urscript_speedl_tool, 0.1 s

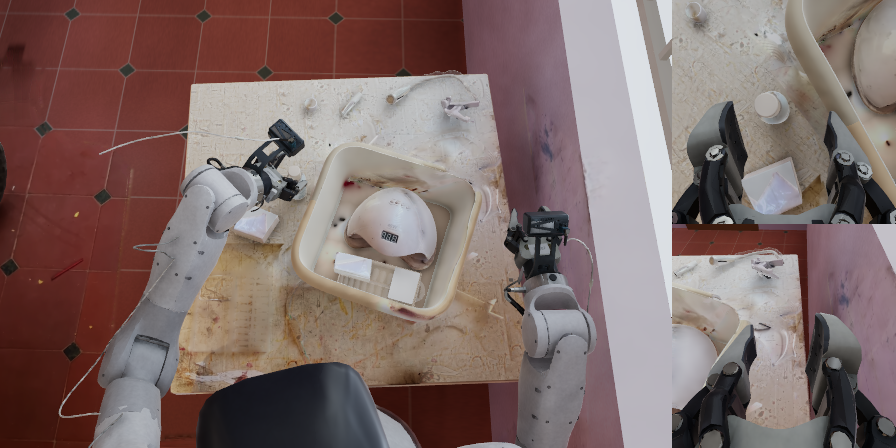R 351 986 403, -2 23 97, 100 0 3, 41. L -98 1040 516, 49 69 54, 70 6 -71, 65. Camera 1206, -1 93 36, 100 1 0

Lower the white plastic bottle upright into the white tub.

speedl(in_tool([0.000, 0.000, 0.000, 0.00, 0.00, 0.00]), a=5) # right
rq_move(174) # right
speedl(in_tool([-0.005, -0.029, -0.001, -0.07, -0.01, -0.10]), a=5) # left
rq_move(124) # left
